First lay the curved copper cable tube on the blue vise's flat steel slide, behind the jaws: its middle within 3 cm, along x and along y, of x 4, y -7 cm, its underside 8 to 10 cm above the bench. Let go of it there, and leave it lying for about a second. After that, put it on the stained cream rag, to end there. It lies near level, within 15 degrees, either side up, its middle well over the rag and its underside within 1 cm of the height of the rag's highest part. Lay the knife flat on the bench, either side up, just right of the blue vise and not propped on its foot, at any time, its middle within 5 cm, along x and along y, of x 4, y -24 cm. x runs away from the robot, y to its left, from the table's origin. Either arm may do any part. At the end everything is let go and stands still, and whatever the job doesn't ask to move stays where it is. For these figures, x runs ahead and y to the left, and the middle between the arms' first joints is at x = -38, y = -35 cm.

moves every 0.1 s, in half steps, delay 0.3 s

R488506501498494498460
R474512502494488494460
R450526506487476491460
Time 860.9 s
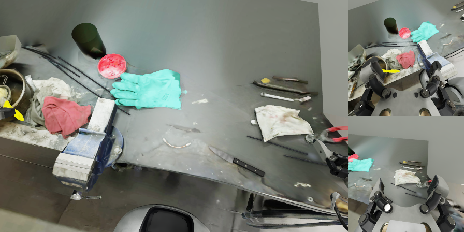C570 R596621285495529596600502505121e597656167 L399611306547557567581501442120e360627205

R432532507485468487460
R420538508481464485460
R412542508479460483462
R412542510479458481478
R414542510479458481491
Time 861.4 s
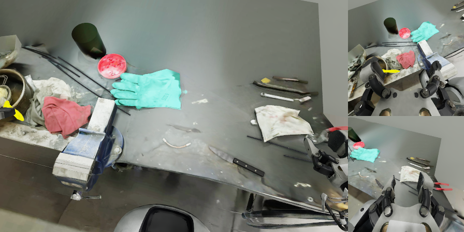C570 R586625286482536591598496521061e600653168 L399611306547557567581501442120e360627205

R414540510481458483500
R412540510481460483500
R411538510481460483500e502476588
R407534511481456483500e493476595
R412536510481458481500
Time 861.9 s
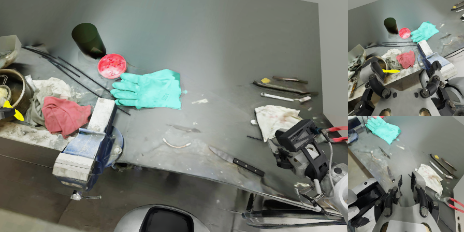C570 R561638288456559568579490560023e608641181 L399611306547557567581501442120e360627205

R409534510481458483500
R408536508481458485500
R409538510481458485500e465462595
R410544508479458485500e470438590
R420546508481458481500
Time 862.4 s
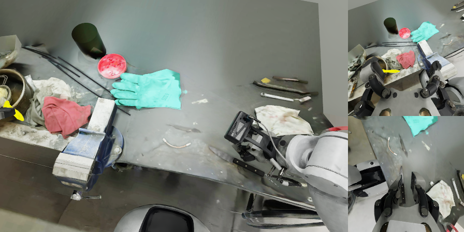C570 R538649289447577536549494587023e602638206 L399611306547557567581501442120e360627205

R420550506481458481500
R420552504481460481500e434432587
R436552503483464481500e431436573
R448548502485468483500
R464538503489480489500
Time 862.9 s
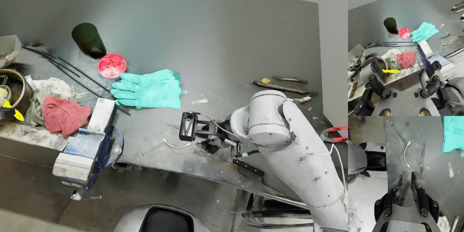C570 R515662290451587500512507599023e590627229 L399611306547557567581501442120e360627205

R474528500493488492500
R490514501498496496500e487478511
R496504500e498482504
R504500502
hold
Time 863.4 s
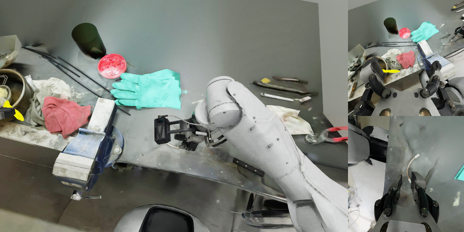C570 R504672290462591481492517598023e577618240 L399611306547557567581501442120e360627205

hold
R492510499500498500500
R484518497
R482520495
R490520497e494478506
R496520498e498470506
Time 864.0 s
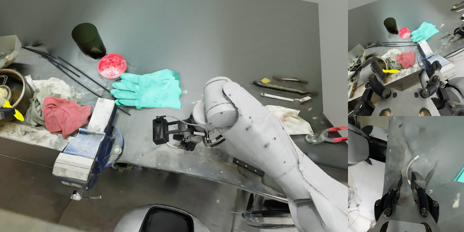C570 R504672290463591482492517598023e576617241 L399611306547557567581501442120e360627205

R506514502
R502512500
R500512500
R498516498e494480504
R498516500e494478504
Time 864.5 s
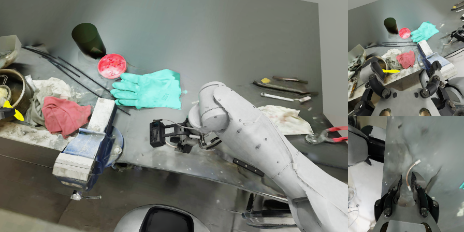C570 R501677290463591481491517598023e575614242 L399611306547557567581501442120e360627205

R508514499
R508514497
R508514497
R508514497
R508514497
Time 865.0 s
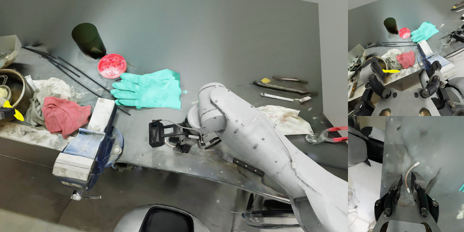C570 R500678290461590482491516598022e575612242 L399611306547557567581501442120e360627205

R508514497
R508514497
R508514497
R508514497
R508514497498498496478
R508516497498498496478
R504514496498498498490
R504512496500500498495
R504512496500500498495
R504512494498500498495
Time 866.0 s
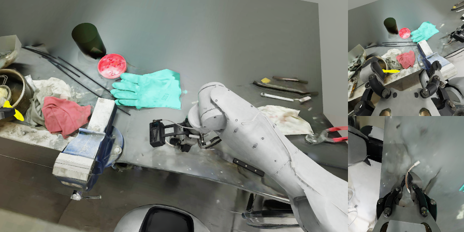C570 R501679290462590481490516598006e575612242 L399611306547557567581501442120e360627205

R504512496
R504512496
R504512494
R504512494
R504496496
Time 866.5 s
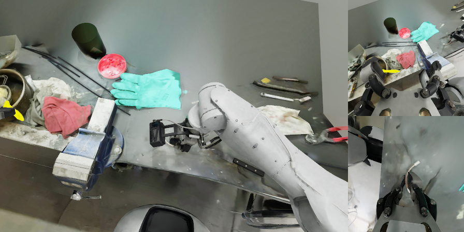C570 R500679290461590481491516598006e575612242 L399611306547557567581501442120e360627205

R502482496
R484452503500514498495
R467428510500528500495
R437422518500536502495
R415428524498544502495e463450513
R402436525498546502495e449454516
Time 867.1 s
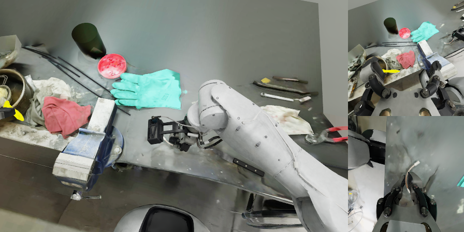C570 R499673290461591483499518598006e574608243 L399611306547557567581501442120e360627205

R406442531500548500495
R398446529498548502495
R394448530498548504495
R392460528500548502495
R390468528498546502495
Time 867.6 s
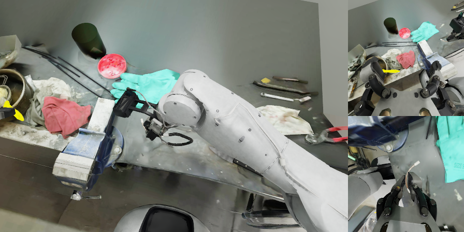C570 R480658297457590498537520591006e565599246 L399611306547557567581501442120e360627205

R394482526498542502495
R402494527498540502495
R421508518498530502495e413522492
R435520513498520502495e425528489
R460526505498510502495
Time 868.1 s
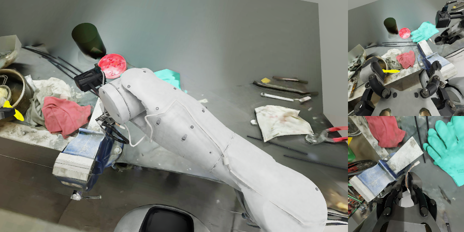C570 R451649306459589518575522562006e541595248 L399611306547557567581501442120e360627205

R478528502
R494524502
R496518500
R498508500
hold
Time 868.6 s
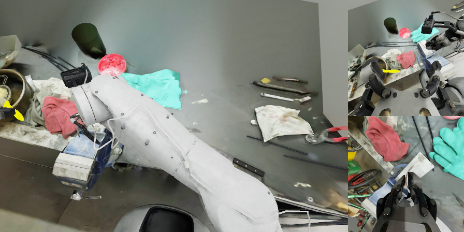C570 R440653308461589523582523551006e526599246 L399611306547557567581501442120e360627205

hold
hold
R500500500500500500517
R500498500500500500517
R500496500500500500512
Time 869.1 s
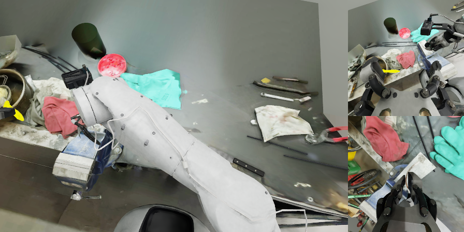C570 R440655308461589522583524551006e526601246 L399611306547557567581501442120e360627205

R500494500
R502486496
R502478494
R504478494
R504480494
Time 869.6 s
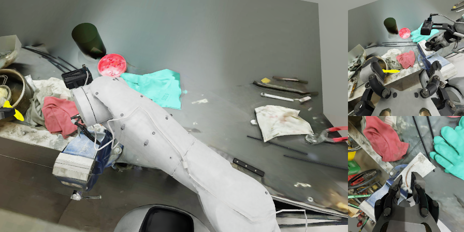C570 R440655308461589522583523551022e526600246 L399611306547557567581501442120e360627205

R502488496
R500494498
hold
hold
hold
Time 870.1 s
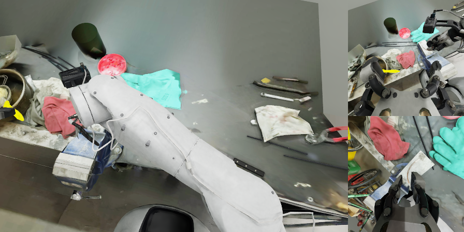C570 R440651307461589523583523552022e527598246 L399611306547557567581501442120e360627205

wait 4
R496506504500496500500
R494512506500492500500
R496514506
R498516504
R498516502500498500500
R498512500
R500512502
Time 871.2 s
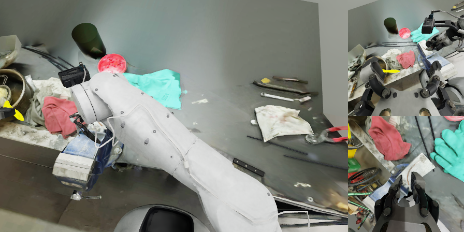C570 R439652308459589521581524554022e526599246 L399611306547557567581501442120e360627205

R502516502
R502518502
R502518500
R500512502
R502510500
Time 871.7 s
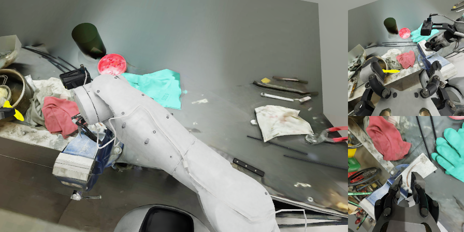C570 R439655308459589520580524555022e526601246 L399611306547557567581501442120e360627205

R502510500
R502510500
R502510500
R502510500
R502510500
R502510500
R502510500
R502510500500500498478
R502512500500500498479
R500508498500500498491
R500506498
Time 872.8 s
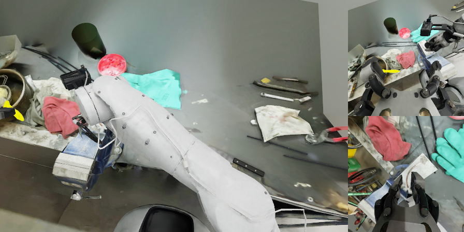C570 R439656308459589521580524555022e526601246 L399611306547557567581501442120e360627205

R500508498
R500508498
R500508498
R502508498
R502508498
R502508498
R504492498
R506478498
R534464502
R562456504
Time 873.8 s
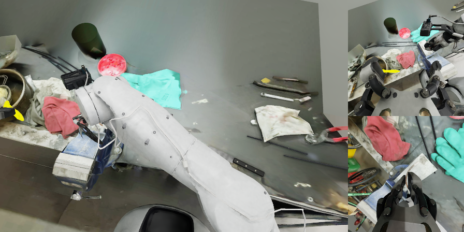C570 R439656308459589521580524555005e527601246 L399611306547557567581501442120e360627205

R603470509
R623484505500502502496
R635496505
R633498503500502500496
R633500503502502500496e615520478
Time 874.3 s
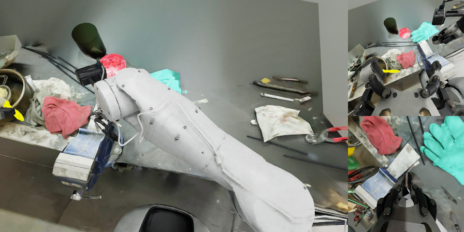C570 R455650308460589520580524555005e542597248 L399611306547557567581501442120e360627205

R637502504502504500496e608524470
R635504503
R635502503500504500496
R635502505
R635504505
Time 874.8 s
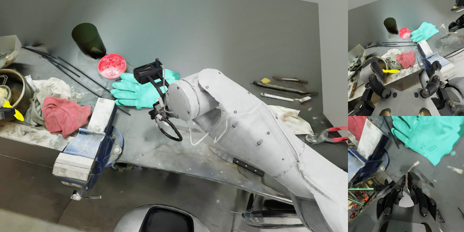C570 R486650309460589522582524553005e570600244 L399611306547557567581501442120e360627205

R639504504500504500496
R639506504500506500496
R639506504
R639506504500506500496
R641506506500508500496
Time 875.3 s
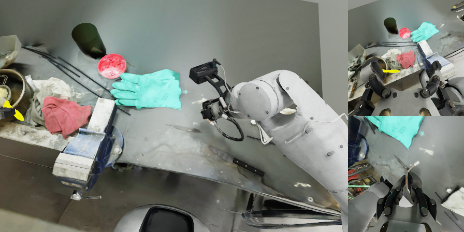C570 R524650310460589522582524552005e592602231 L399611306547557567581501442120e360627205

R641506506500506500496
R639508506
R635508505500506500496
R619518504500506500496
R605530505500506500496
